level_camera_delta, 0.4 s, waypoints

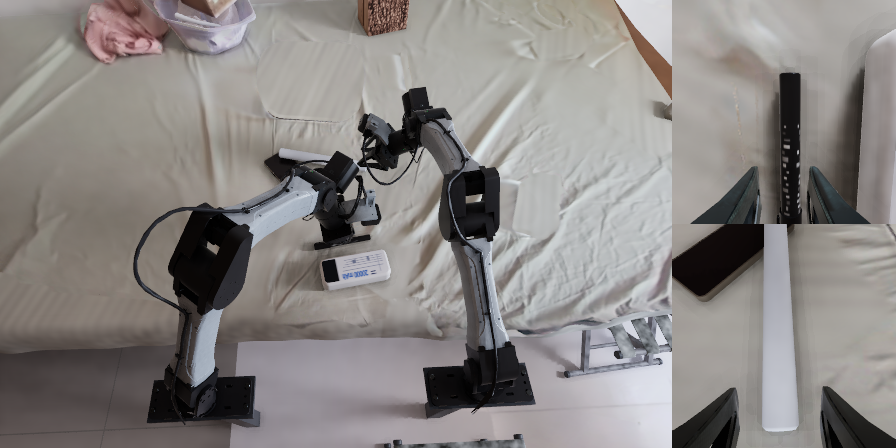R 52 831 681, -76 63 15, 21 2 98, 48. L -1 842 460, 28 95 10, 19 4 -98, 29. Camera 889, -2 87 50, 100 3 0

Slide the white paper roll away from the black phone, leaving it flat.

R484525506500500500501 L500500500500500500499
